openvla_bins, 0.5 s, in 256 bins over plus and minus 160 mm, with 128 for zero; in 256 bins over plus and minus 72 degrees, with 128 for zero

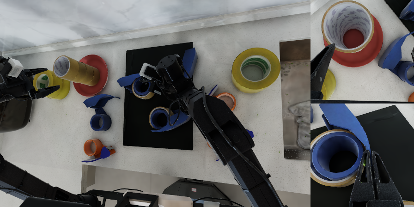R -24 -109 711, -61 -30 74, 40 -92 -5, 3. L -388 -91 677, 70 -39 60, 68 63 -38, 100. Camera 719, -34 -10 -93

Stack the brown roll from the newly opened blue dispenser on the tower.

128 128 128 128 128 128 0 226 161 114 123 123 118 255
